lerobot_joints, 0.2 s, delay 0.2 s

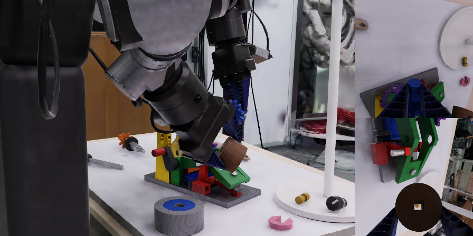R joints -4 -49 64 -124 33 55 -106, 275 -128 117, 67 27 -70, 67 20 72, 58. L joints -51 27 -36 -79 53 81 41, 427 48 160, 13 -29 -95, 10 -95 30, 18. Camera -261 -909 385, 47 86 -21, 88 -48 0
{"right_j1.pos": -4.2, "right_j2.pos": -49.0, "right_j3.pos": 64.5, "right_j4.pos": -124.0, "right_j5.pos": 32.5, "right_j6.pos": 54.5, "right_j7.pos": -105.8, "right_grip.pos": 56, "left_j1.pos": -50.7, "left_j2.pos": 27.2, "left_j3.pos": -36.4, "left_j4.pos": -79.5, "left_j5.pos": 53.3, "left_j6.pos": 81.2, "left_j7.pos": 40.6, "left_grip.pos": 17}

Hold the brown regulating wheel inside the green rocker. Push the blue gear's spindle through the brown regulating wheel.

{"right_j1.pos": -5.5, "right_j2.pos": -49.6, "right_j3.pos": 65.7, "right_j4.pos": -124.1, "right_j5.pos": 32.7, "right_j6.pos": 54.4, "right_j7.pos": -108.6, "right_grip.pos": 16, "left_j1.pos": -52.2, "left_j2.pos": 23.7, "left_j3.pos": -36.2, "left_j4.pos": -71.0, "left_j5.pos": 53.3, "left_j6.pos": 78.2, "left_j7.pos": 41.1, "left_grip.pos": 0}
